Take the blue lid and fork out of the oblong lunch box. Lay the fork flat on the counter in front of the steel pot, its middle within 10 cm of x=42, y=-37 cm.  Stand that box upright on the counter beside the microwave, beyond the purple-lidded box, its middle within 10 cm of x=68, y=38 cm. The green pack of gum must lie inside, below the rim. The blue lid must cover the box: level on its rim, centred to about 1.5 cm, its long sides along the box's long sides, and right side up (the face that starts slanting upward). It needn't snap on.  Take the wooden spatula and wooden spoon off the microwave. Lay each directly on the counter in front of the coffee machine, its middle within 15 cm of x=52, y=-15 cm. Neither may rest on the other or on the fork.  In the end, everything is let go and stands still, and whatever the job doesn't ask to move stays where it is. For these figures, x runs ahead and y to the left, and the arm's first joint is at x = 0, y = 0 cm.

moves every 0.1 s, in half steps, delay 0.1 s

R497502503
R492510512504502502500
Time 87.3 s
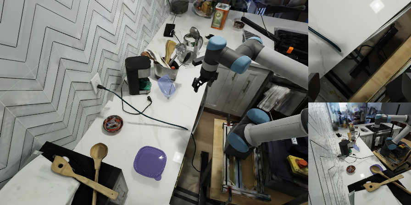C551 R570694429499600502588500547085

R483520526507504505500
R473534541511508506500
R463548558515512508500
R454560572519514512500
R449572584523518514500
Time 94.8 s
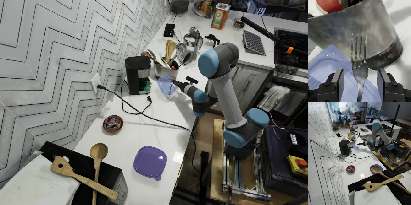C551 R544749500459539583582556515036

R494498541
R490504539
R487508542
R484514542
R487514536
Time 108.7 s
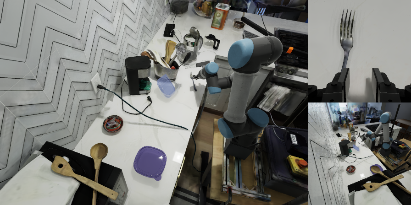C551 R590756516496582557598492519025

hold
hold
R460490483503492503500
R373466432509472510500
R292444373513450518500
R310448381513454518500
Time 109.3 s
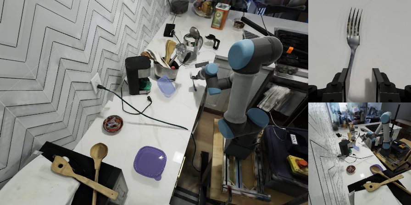C551 R585754513492581558597492523025

R319450373512454516500
R377466409508470512500
R422478438505480509500
R455488465503490506500
R477494483500494503500
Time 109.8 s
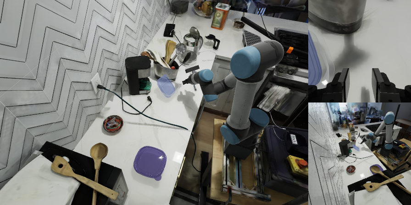C551 R561748498475577559591497542025

R486496491
R493498495
R494498497
hold
hold
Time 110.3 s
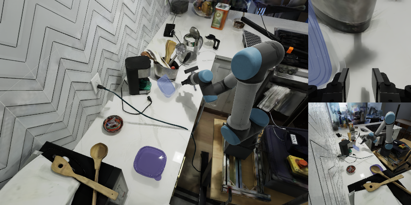C551 R559747496473576559590498544025

hold
hold
hold
R458490490501490501500
R365470450501468504500
R275446399498444507500
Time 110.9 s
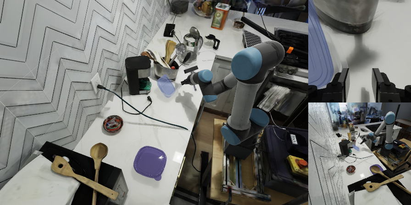C551 R557747496472576558589498545025

R293452404498448507500
R301452395497450506500
R366468422498466504500
R416482447499478501500
R455492468500488500500
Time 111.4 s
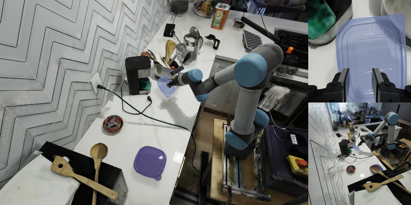C551 R530740483456575549576502565025

R478498485500494500500
R490502492
R497504497
R499504499
hold
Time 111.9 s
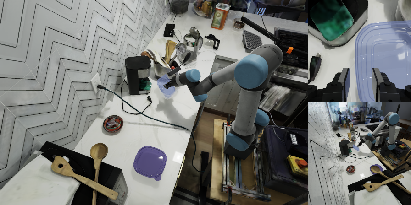C551 R525739480454575548574502568025

hold
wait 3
R494506508499498499500
R487514515499496499500
R481520520497494497500
R475524526497492497500
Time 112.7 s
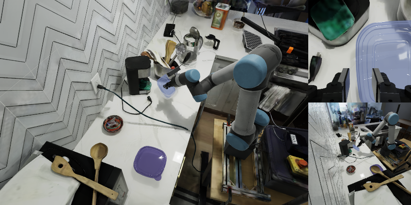C551 R524740481454575547573502568025

R475526529497492497500
R479522525497494497500
R478522526497494497500
R478524526497494497500
R475526529496494498500
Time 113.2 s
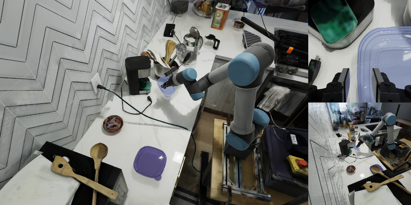C551 R521743484453577544570501571025

R473526530496494498500
R473528530496494498500
R478522526497494497500
R481526523
R481528523
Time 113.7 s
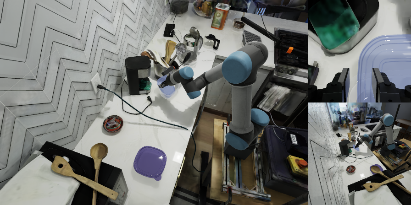C551 R517747488453578541568502574025

R485526519
R486524518
R487524515
R490518512
R492514510
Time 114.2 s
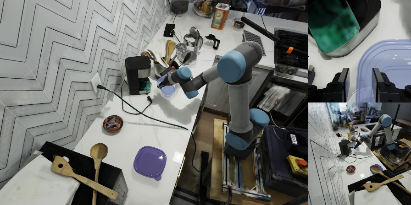C551 R514750490453578541567502574025

R495510507500500500475
R498506504500500500475
R499502501500500500475
hold
R500500500500500500483
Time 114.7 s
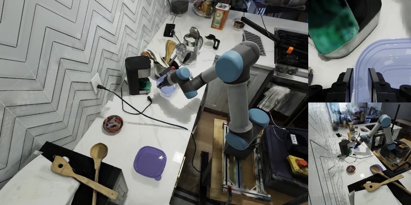C551 R513752491453578541567502574015

R501500501500500500487
R500500500500500500487
R500500500500500500487
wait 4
R500488500
R500476500
R500464500
R500456500
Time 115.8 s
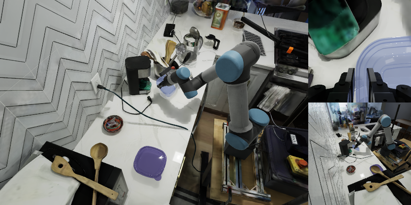C551 R513751491453578540567502574013

R500450500
R500448500
R500456500
R500456500
R500454500
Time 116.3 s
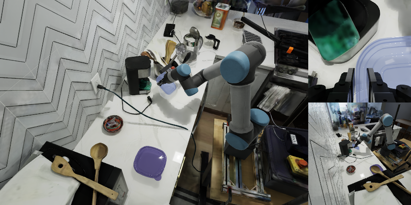C551 R513745491453578540567502574013

R500450500
R500448500
R500446500
R500446500
R500456500
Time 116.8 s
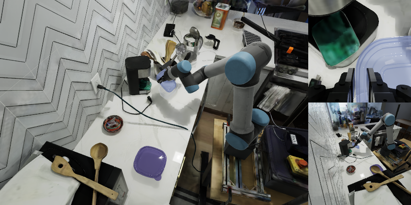C551 R513738491453578540567502574013

R500454500
R500454500
R500450500
R500448500
R500446500
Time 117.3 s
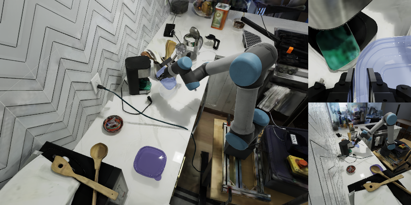C551 R513732491453578540567502574013

R500446500
R500456500
R500466500
R500478500
R500486500
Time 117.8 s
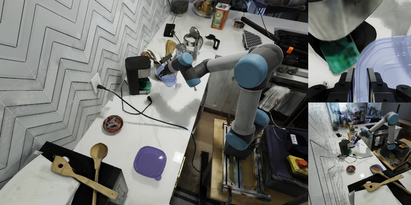C551 R513726491453578540567502574013

R500490500
R500492500
R500494500
R500496500
hold
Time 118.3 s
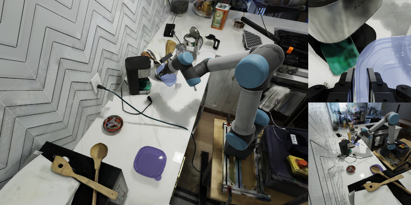C551 R513725491453578541567502574013

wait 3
R503504497
R508508490502496496490
R515514481502488490490
R526524469505480482490
R535534455507470475490
R545542440509460468490
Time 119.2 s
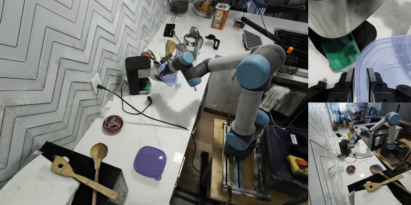C551 R515725490454579540564499577013

R556552428509452462490
R565558417509442457490
R574564406509436454490
R581568396509428451490
R590572388508422449490
